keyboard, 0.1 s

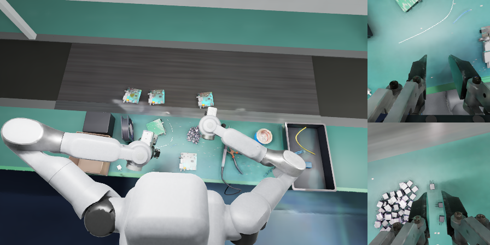R 131 1204 372, 5 96 27, 98 0 -18, 19. L -142 1094 220, 7 97 25, 96 0 -26, 27. Camera 1263, 0 95 32, 100 0 0

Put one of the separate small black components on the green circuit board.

R> a1 f12 w2 x1
